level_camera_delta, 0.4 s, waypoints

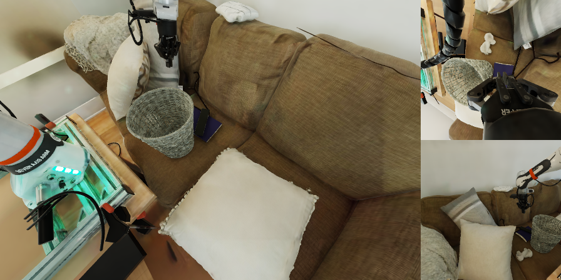R -228 394 628, -24 94 -25, 51 34 79, 13. Camera 719, -9 87 49, 99 10 0

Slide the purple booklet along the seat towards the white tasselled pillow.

R515557533490505500499
